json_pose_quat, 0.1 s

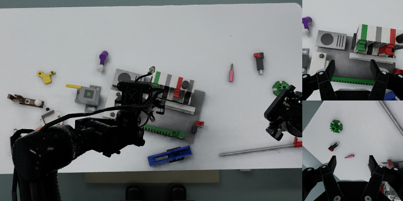R 371 -343 203, 36 -1 -93, -75 60 -29, 72. L 422 45 156, 46 -13 -88, -15 -99 7, 72. Camera 186 27 1243, 21 0 -98, -1 -100 0
{"right": {"position": [0.371, -0.343, 0.203], "rotation": [0.161, -0.441, 0.879, -0.084], "gripper": 0.072}, "left": {"position": [0.422, 0.045, 0.156], "rotation": [0.054, 0.967, -0.062, 0.242], "gripper": 0.072}}

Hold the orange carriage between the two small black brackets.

{"right": {"position": [0.371, -0.342, 0.203], "gripper": 0.073}, "left": {"position": [0.408, 0.083, 0.148], "rotation": [0.078, 0.973, 0.045, 0.212], "gripper": 0.081}}
